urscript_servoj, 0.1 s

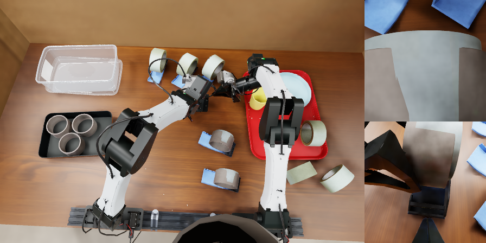R joints 1 150 127 -72 -57 -99, 477 -96 78, -7 85 -53, 100 9 1, 0. L joints -33 125 87 -24 -18 -27, 455 5 59, 55 -1 -84, -3 -100 -1, 92. Camera 0 13 908, 39 2 -92, 5 -100 0
servoj([0.0120, 2.6139, 2.2101, -1.2638, -1.0028, -1.7203]) # right
rq_move(255) # right
servoj([-0.5722, 2.1812, 1.5228, -0.4148, -0.3113, -0.4638]) # left
rq_move(2) # left

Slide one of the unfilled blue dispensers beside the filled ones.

servoj([0.0127, 2.6130, 2.2018, -1.2587, -1.0001, -1.7120]) # right
servoj([-0.5927, 2.1352, 1.3941, -0.1919, -0.3783, -0.4498]) # left
rq_move(0) # left
